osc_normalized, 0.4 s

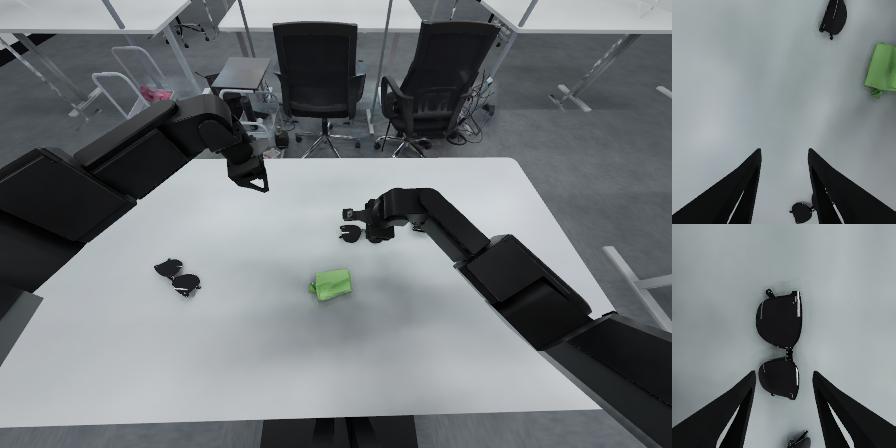R 512 -78 65, 22 21 -95, 98 -1 22, 56. L 557 204 211, 6 -19 -98, -95 -31 0, 44. Base. Camera 219 27 590, 50 -1 -87, 0 -100 1

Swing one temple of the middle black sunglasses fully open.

[0.039, -0.014, -0.150, -0.026, 0.008, -0.015, -0.15, 0.000, 0.000, 0.000, 0.000, 0.000, 0.000, 0.09, 0.000, 0.000, 0.000]
